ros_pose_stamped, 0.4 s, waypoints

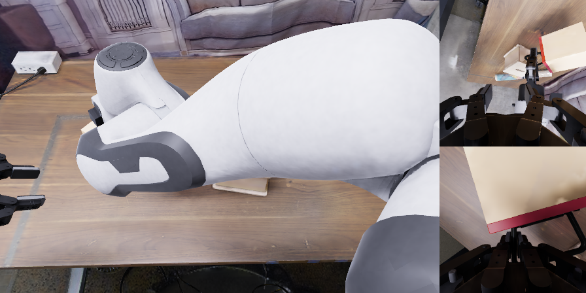R 462 177 177, 5 14 -99, 64 -77 -8, 8. L 326 294 351, 33 -72 -61, 91 41 1, 45. Camera 88 8 792, 57 -2 -82, -3 -100 0
right_pose: {position: {x: 0.4620, y: 0.1770, z: 0.1770}, orientation: {x: -0.939, y: -0.336, z: -0.048, w: 0.058}}
right_gripper: {position: 0.0080}
left_pose: {position: {x: 0.3258, y: 0.2935, z: 0.3510}, orientation: {x: 0.488, y: 0.754, z: -0.237, w: 0.371}}
left_gripper: {position: 0.0451}

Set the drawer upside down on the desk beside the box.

right_pose: {position: {x: 0.4652, y: 0.1862, z: 0.0824}, orientation: {x: -0.930, y: -0.356, z: -0.081, w: 0.028}}
right_gripper: {position: 0.0000}
left_pose: {position: {x: 0.3008, y: 0.2954, z: 0.3536}, orientation: {x: 0.497, y: 0.780, z: -0.204, w: 0.322}}
left_gripper: {position: 0.0450}
